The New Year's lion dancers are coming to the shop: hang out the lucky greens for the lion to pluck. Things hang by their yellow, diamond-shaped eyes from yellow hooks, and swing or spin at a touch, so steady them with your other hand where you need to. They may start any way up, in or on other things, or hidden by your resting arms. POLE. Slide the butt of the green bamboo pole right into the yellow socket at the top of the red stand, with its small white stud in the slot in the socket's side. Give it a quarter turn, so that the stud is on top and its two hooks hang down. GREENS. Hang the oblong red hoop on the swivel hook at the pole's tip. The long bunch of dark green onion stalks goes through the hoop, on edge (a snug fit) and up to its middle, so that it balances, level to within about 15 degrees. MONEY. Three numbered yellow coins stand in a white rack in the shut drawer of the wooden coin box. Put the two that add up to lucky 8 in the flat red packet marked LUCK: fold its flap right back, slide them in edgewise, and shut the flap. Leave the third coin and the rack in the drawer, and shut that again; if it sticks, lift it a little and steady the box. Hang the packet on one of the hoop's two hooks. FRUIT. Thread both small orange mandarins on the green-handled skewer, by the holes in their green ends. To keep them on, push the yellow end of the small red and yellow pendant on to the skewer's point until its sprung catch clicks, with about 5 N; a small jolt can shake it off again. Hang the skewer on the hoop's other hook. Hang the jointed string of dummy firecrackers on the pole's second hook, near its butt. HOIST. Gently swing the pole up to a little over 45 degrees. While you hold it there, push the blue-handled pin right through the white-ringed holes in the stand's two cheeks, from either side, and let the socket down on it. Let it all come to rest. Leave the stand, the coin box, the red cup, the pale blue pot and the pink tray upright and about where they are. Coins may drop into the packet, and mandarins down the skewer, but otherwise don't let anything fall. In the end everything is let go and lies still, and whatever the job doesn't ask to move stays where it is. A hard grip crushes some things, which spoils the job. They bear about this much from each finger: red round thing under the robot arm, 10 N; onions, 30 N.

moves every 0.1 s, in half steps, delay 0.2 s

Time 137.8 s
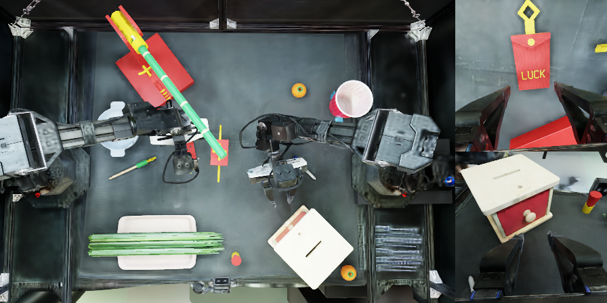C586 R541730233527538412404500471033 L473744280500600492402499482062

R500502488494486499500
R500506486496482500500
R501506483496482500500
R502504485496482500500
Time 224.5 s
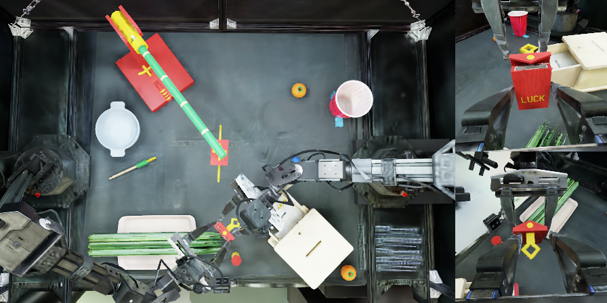C586 R503704223432543440433499574038 L502714219573530561564501423049

R511498498488498510500
R505498497490498504500 L497504495
R502502496 L495504492
R501504494 L495504492
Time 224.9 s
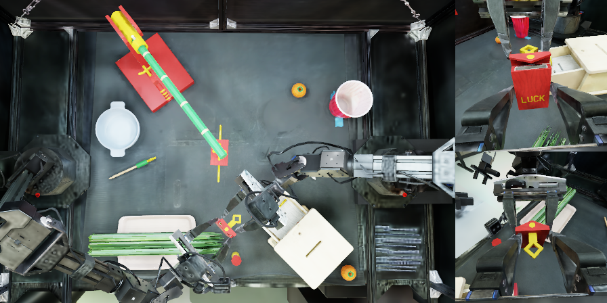C586 R505703224430535437433499574038 L502713221573529562565501424049

R501504494 L495504492
R501504494 L496502490
R501504497 L497502492
R499504498 L498500494
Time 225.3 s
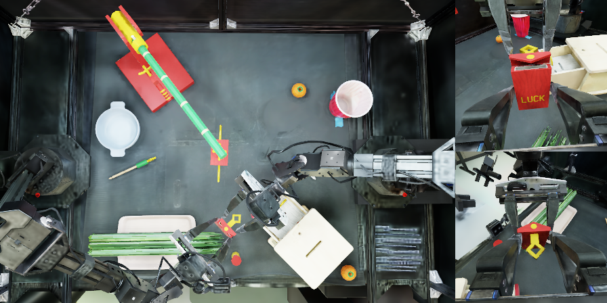C586 R505703224430534437433500574038 L502714221572530563565501424049

R501504497 L498500494
L498500494
L500500496
hold
